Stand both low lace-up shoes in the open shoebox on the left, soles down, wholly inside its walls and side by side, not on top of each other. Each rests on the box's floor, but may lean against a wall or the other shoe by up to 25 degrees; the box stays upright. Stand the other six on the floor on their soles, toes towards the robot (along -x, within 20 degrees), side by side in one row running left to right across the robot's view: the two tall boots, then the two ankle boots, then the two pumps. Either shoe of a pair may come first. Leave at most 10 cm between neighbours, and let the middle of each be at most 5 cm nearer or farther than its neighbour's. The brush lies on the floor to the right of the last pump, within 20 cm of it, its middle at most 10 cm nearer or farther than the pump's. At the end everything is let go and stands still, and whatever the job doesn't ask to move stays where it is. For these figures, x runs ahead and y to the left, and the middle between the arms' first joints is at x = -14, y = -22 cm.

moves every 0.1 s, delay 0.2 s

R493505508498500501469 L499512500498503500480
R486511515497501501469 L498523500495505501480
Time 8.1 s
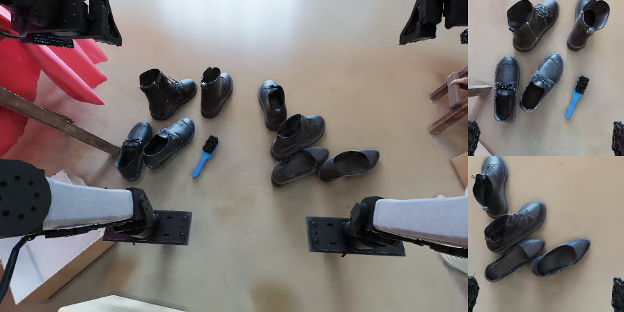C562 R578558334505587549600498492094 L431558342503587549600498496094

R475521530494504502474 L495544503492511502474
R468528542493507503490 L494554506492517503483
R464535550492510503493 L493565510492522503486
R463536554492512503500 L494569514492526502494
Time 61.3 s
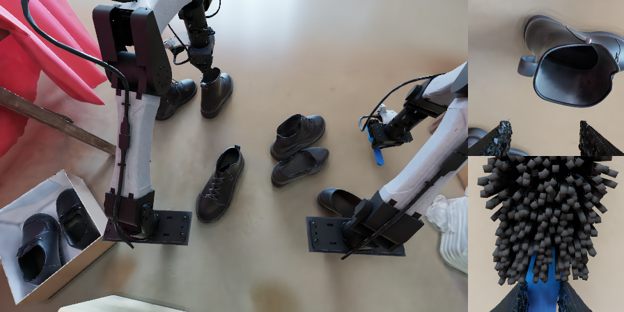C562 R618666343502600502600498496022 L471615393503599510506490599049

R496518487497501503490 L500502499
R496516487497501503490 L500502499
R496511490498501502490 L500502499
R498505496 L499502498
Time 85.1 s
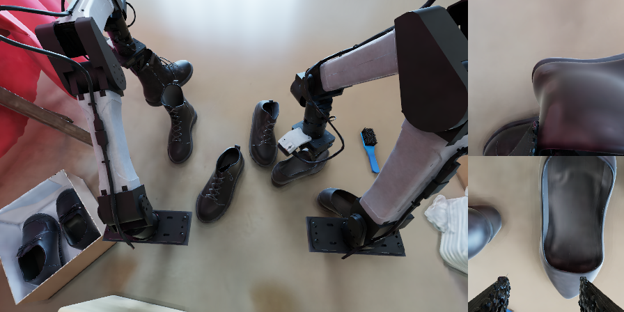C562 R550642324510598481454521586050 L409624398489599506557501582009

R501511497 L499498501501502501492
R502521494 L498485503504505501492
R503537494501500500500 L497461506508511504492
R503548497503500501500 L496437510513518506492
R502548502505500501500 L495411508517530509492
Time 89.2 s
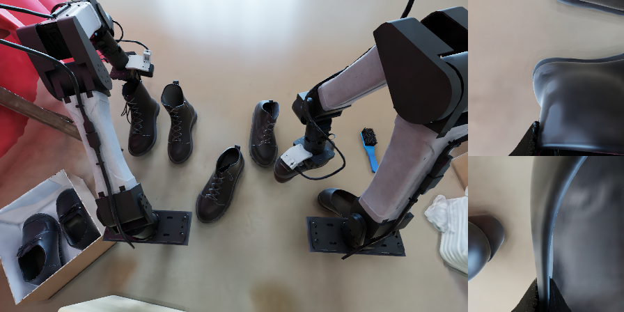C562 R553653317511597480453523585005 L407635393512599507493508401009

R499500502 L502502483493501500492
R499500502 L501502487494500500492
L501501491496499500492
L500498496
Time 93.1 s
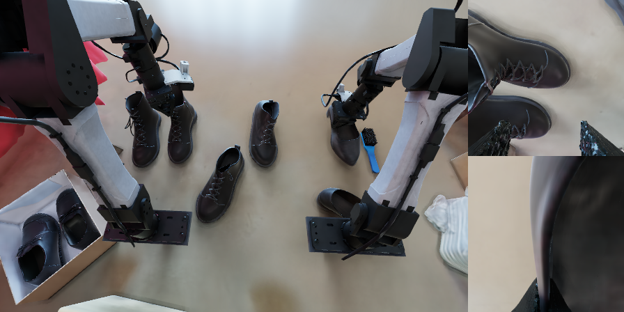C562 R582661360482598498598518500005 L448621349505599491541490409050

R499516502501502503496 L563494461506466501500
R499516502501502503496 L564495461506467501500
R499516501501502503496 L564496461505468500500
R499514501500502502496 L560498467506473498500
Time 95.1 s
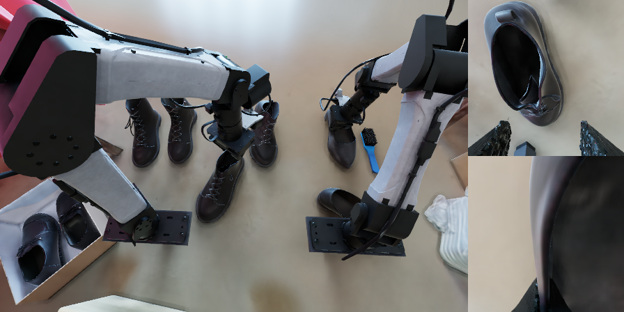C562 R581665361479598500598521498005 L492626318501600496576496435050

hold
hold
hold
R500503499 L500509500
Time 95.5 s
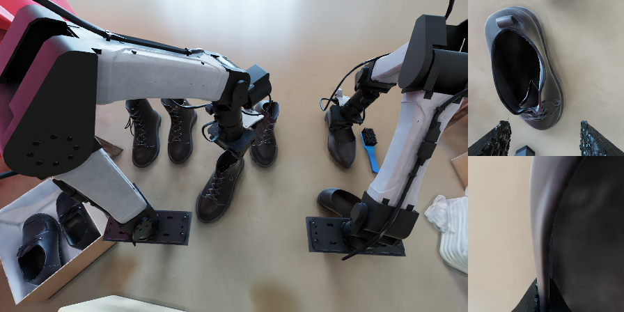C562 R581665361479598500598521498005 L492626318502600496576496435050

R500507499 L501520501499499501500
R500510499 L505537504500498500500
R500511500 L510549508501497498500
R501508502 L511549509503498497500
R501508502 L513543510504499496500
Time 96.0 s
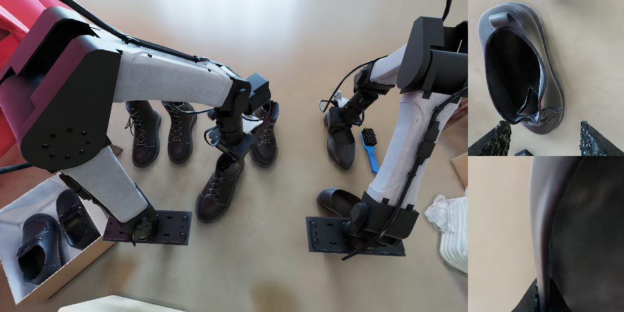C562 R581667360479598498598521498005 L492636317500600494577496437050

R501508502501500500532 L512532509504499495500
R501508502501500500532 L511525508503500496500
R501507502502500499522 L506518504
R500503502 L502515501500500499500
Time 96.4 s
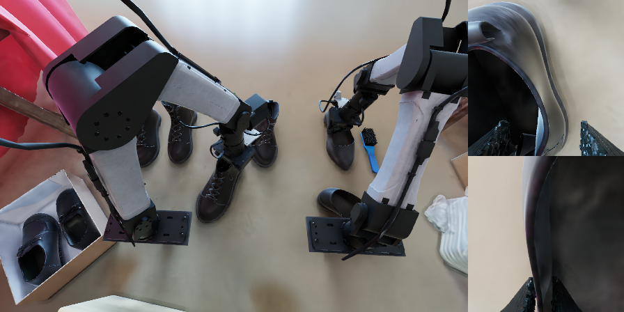C562 R581668360479598498598521498035 L493649319501600496578496437050

R502491498500500500500 L500509499
R503479493 L501506500
R505464491497499501500 L501503500
R506450490496499501500 L500502500
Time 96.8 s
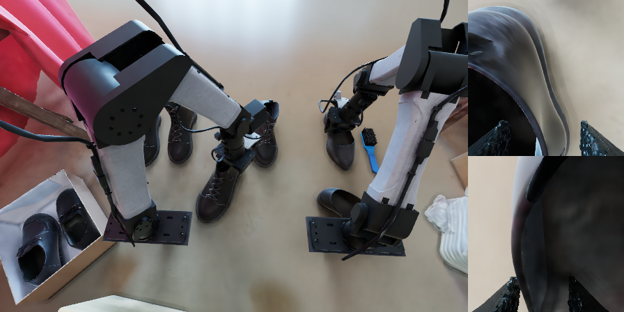C562 R582668361479598499598521497036 L494652319502600496578496437050

R508441491499494500500 L500502499500500500460
R510438495502489498500 L500502499499500501460
R509442478502475495509 L500502499499500501469
R508448460501463492509 L500501499499500500489
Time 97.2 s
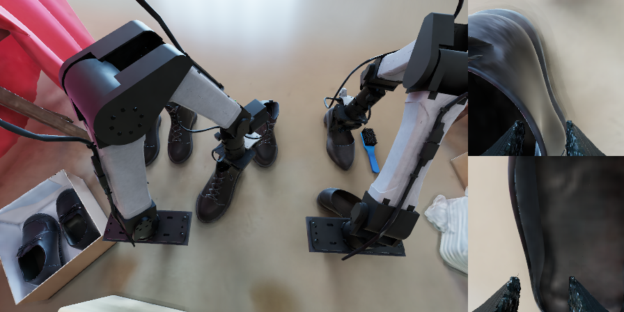C562 R584659359478598498598522499036 L494652319502600497578497437012

R505454434498452491511 L501500499499500500494
R504458417495445491506 L501500498499500500494
R504463410493442493505 L500491497498500500494
R505467410492441494500 L498483496
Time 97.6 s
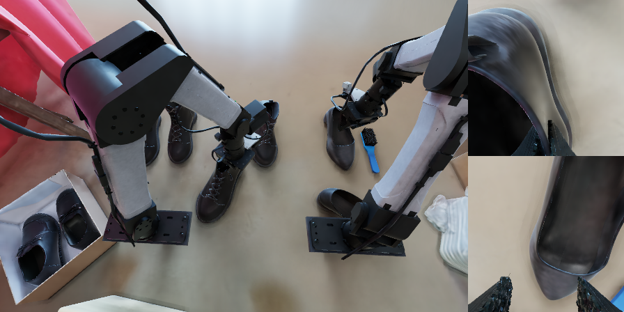C562 R587647345486599494593515535050 L493652319501600497578498437007

R503471413491444496500 L497468495497500501494
R501474415490446498500 L495455494497500502494
R500478427490455499500 L499449497498500500494
R499481436490463499500 L504450502501500498494
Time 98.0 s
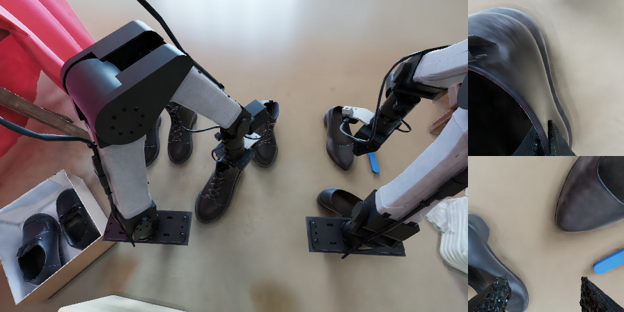C562 R589639318497599484561514578052 L492649318499600495578498437006

R499485454492474499500 L505463502502500497494
R499488465494482499500 L501474500
R500499476496490498500 L499480497
R501509481498495498500 L498480498
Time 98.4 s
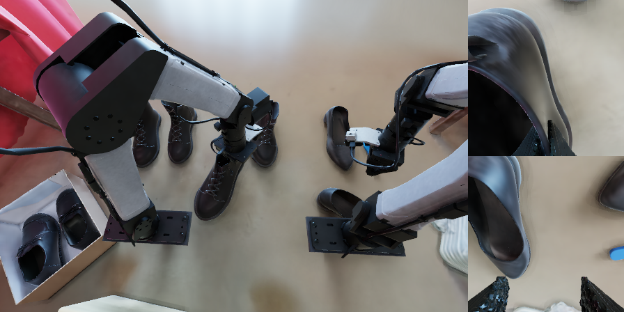C562 R590637307502598481542516589052 L494643319500600496578497437006

R499514481497497499500 L500480499
R499515482496497500500 L500480500
R499510486496497500500 L501482500
R499505488497497499500 L502487501
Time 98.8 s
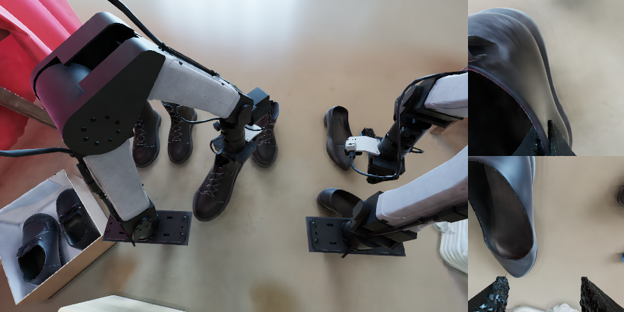C562 R589641303502598479541518590052 L493640319500600496578497437006

R500500491498497499500 L502494501
R500499491498497499500
R500498491497497499500
R499498491497498499500
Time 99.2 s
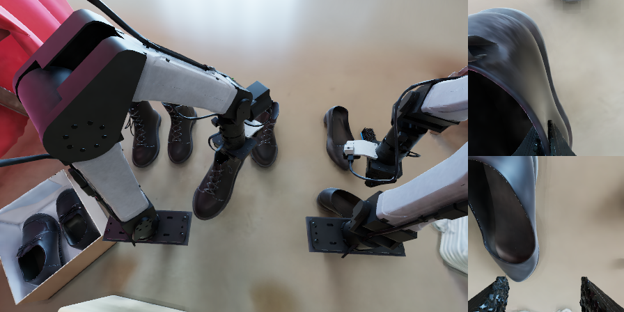C562 R589642303502598479540518590052 L493638319501600497578497437006

R499498491497498499500
R499497493
R499497496
R499496498
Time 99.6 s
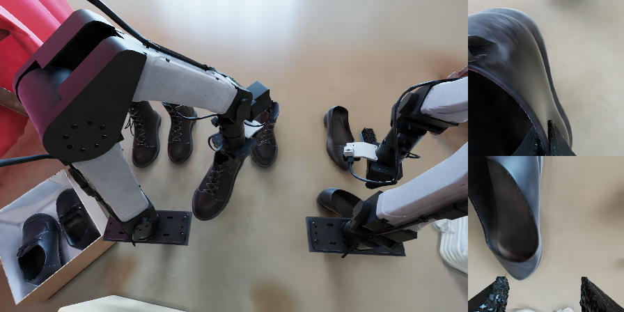C562 R589643301503597477539520590052 L493638319501600496578497437006

R499497498
R498498498
R497499497
R498499498
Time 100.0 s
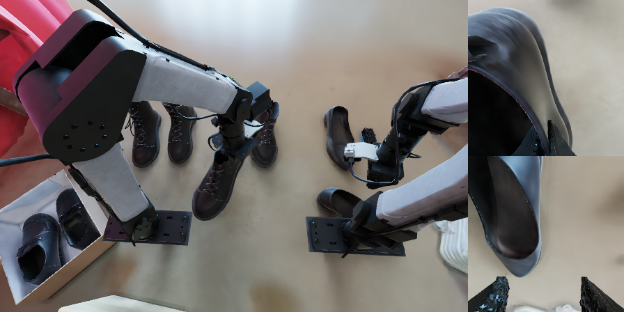C562 R590642301504597478539519590052 L493638319501600496578497437006

hold
hold
hold
hold
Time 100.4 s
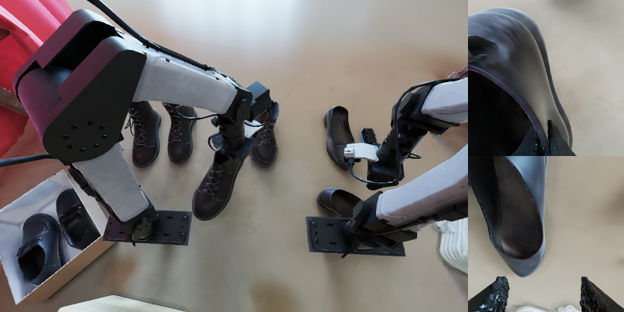C562 R589642300503597476539521590052 L493638319501600496578497437006

hold
R499510498 L499500513500497500495
R499520494501499500500 L498500526500494500495
R501538493502498499500 L495501548499489501495
R505552497505496497500 L487504564498486503495
R509555502506497496500 L481507571496483505495
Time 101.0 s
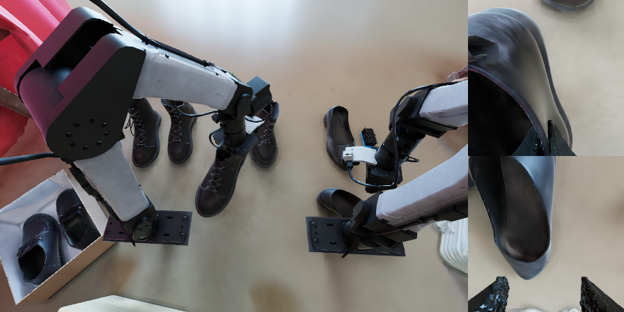C562 R587645296502597475537523590052 L495636326505600498581495442006

R514552507509498495500 L477507570494483506495
R516541512509499494500 L477509566493484506494
R515534511508500495500 L478511562493484505495
R510525507505500497500 L481515553494486504495
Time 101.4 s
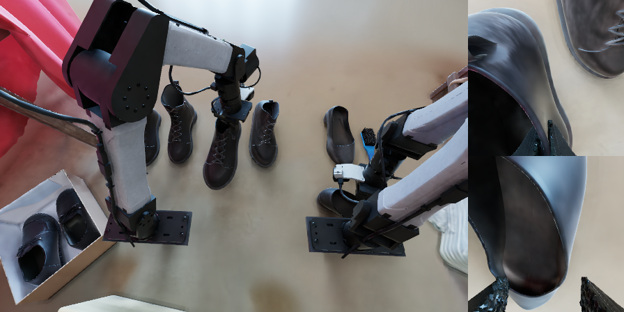C562 R587661292502597474536523591052 L492636357505600500593495463006

R505520501503500499500 L484519546495488504495
R503514499 L487523529495492504495
R502510500 L489526516496495503495
R502508501 L489526502495497503495
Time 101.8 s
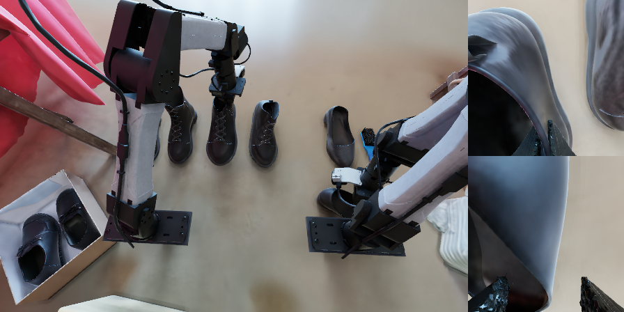C562 R588665292503597476536521591052 L490639375506600502596495473006

R502508502 L490525497496498503495
R502507501501500499460 L490525496496498503495
R501507500501500499460 L490525496496498503494
R501506500500501499467 L490523496497498503495
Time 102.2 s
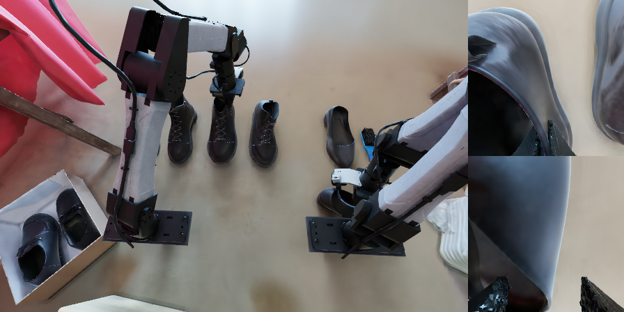C562 R589666293504597477535520591023 L489643375505600500597495475006

R501504500500500500487 L490521496497499503494
L490518496497499502494
L490517496497499502495
R499492497 L490517495497499503495
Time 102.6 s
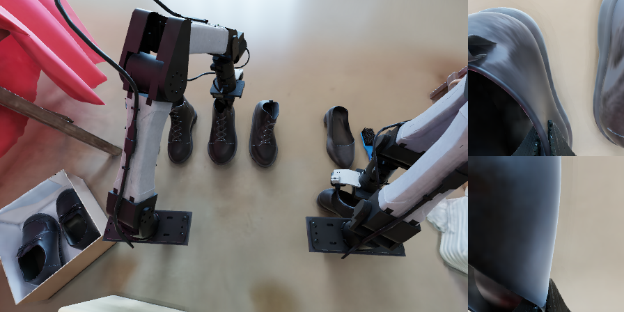C562 R589667293504597477536520591004 L489645375505600500597495475006

R498482495498500501497 L490517495497499503494
R496468493497500502497 L490515495497499503495
R495455490495500503497 L493511496497499502495
R496458493496500502497 L496504499
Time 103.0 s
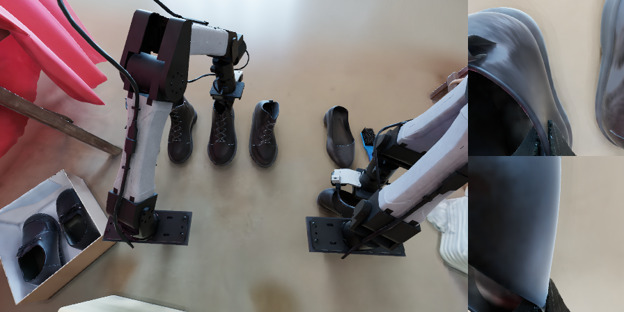C562 R589664293505598479536518592003 L488648374504600498597496475006

R498466495497500501497
R497478495496500502497 L500497501
R497485494496500502497 L500497501
R498489496497500501497 L500498501
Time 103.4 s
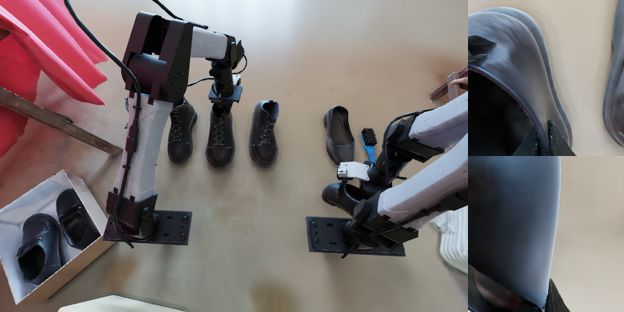C562 R589655294505598480536517592003 L487650374503600496597496476006

R499490497 L500498501
R500491499 L500498500
R500491499 L500498500
R500492499 L500498500
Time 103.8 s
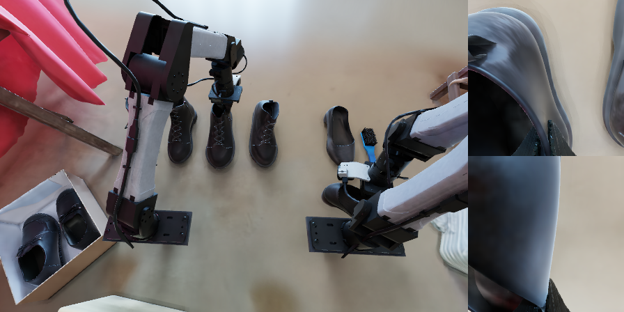C562 R589654293504598479536518592003 L487650374503600496597496476006

R500494498 L500498500
R500497498 L501498500
R499499498 L501498500
L501498500
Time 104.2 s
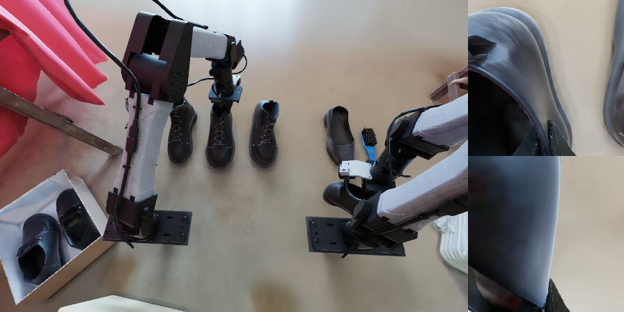C562 R589652293504597478536519591003 L487650374503600496597496476006

L501498500
L501498500
L501498500
L501498500
L500498500
L500498501
L500498501
L501498500
hold
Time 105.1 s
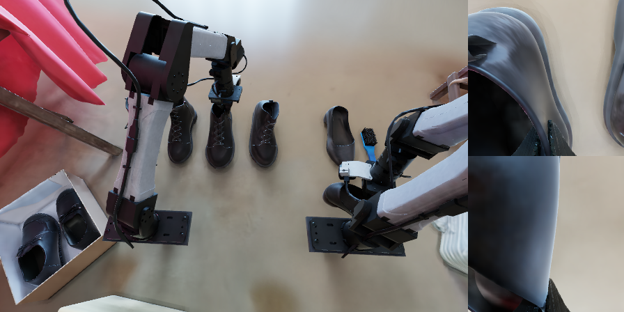C562 R589652292504597477536520591003 L487649374503600496597496476006

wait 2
R497501513501506500497 L500505500
R493501526501512500497 L500510500
R484502548501526501497 L500515500
R473503560501537503497 L501519500
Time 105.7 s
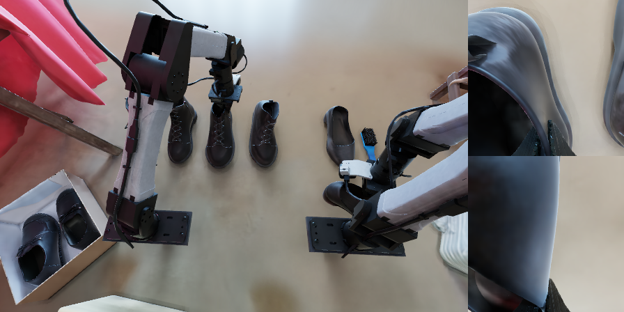C562 R590652296505598479539517590003 L487649374503600496597496476006

R464504567499548505497 L500520500
R458503568498555506497 L500520499
R456503566495558507497 L499519498500500500531
R455503563492558508497 L499518497499500500531
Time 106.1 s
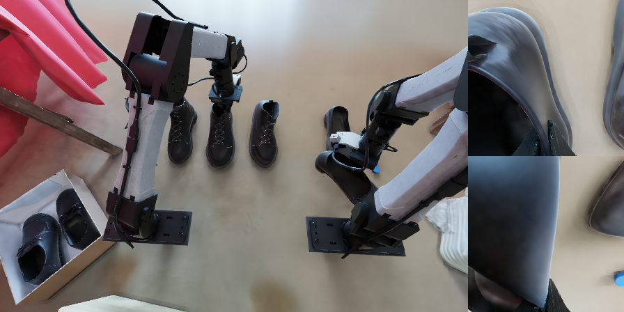C562 R582652325499599483572512568003 L487650375503600497597496476011

R458506563491554508497 L499517497499500500521
R461509563492549508497 L499517497
R466513556493539508497 L498507496
R471517549495530508497 L497497494498500501500
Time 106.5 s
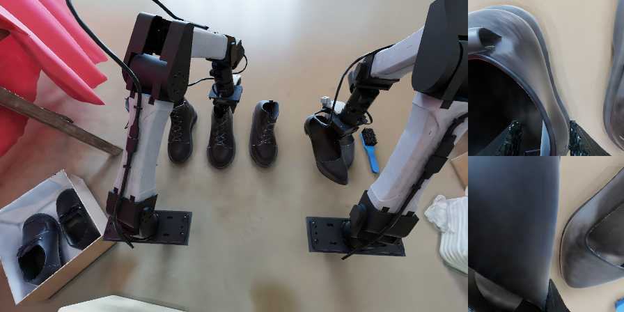C562 R574653348490598486594514532003 L487650375503600497597496476036

R477521531496519508497 L496478494
R482524517497511507497 L495461494497500501500
R485525504497505506497 L495449494
R486524500498502506497 L496438497
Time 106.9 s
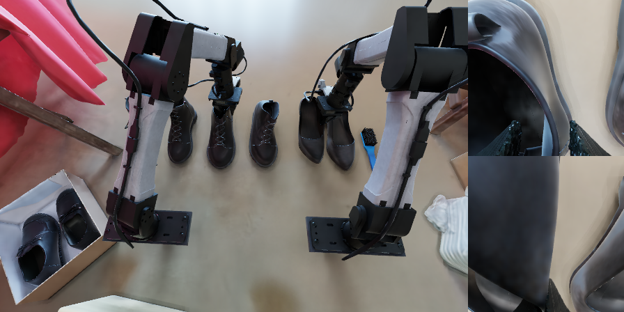C562 R570658363486598488598516510003 L485649372501600492597497476036

R486522500499501506497 L492430488503500498506
R487522501499501506497 L487428478502500498506
R487518503500501506497 L484435471501500499508
R487515505501501505497 L482445467500500500505
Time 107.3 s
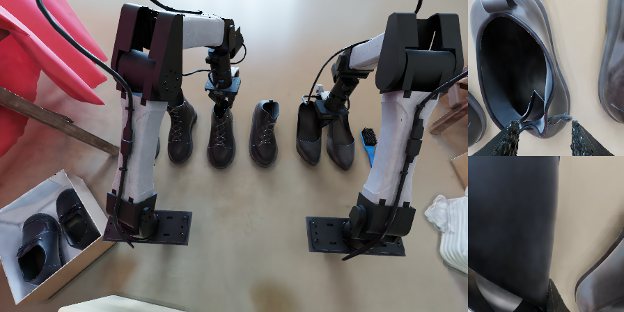C562 R569662361485598484598516508003 L484630369502600496597497476042

R488511507503501505497 L485462473499500500500
R488509508503501505497 L488473480500500500500
R488509508503500505497 L492484488
R488509507503500505497 L494490492
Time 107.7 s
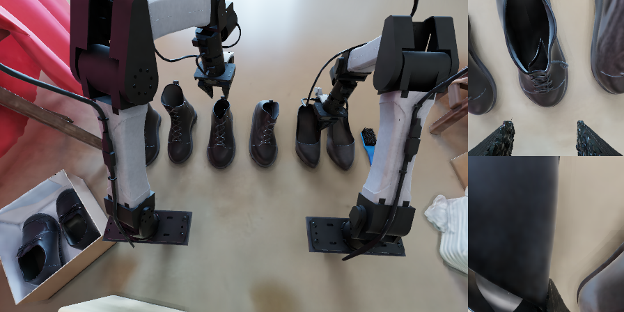C562 R569663360485597483598517508003 L481619363503600497597497476046

R490508506503500505497 L495492495
R493506505502500504497 L496492496
R496503503 L496492496
R499501501 L497492497
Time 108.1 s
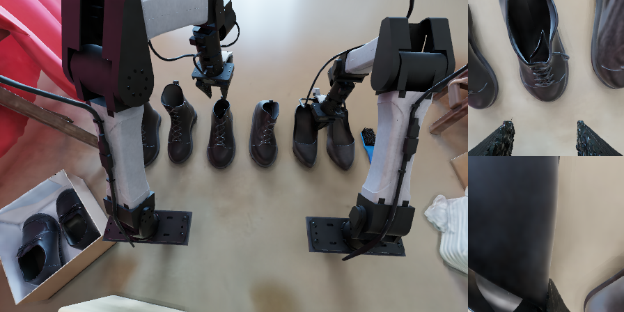C562 R566665362481597485598520508003 L481618362502600496597497476046

L498494499
L498498500
hold
hold
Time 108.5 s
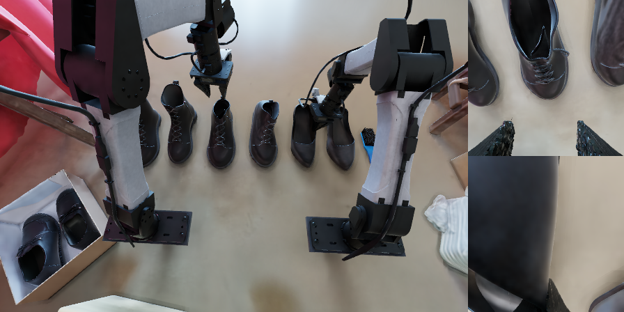C562 R566665362480597485597522508003 L480616361503600497597497476046

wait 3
R501503499
R501507499
R501510500
R501512500
R501510500
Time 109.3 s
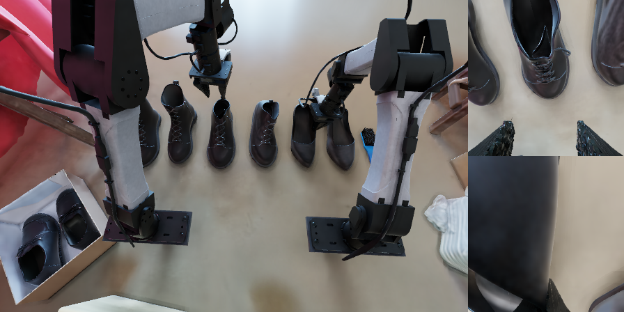C562 R566666362480597485597521508003 L480616361503600497597497477046

R501508500
R501508499500500499533
R501508499500500499533
R501508499500500499522
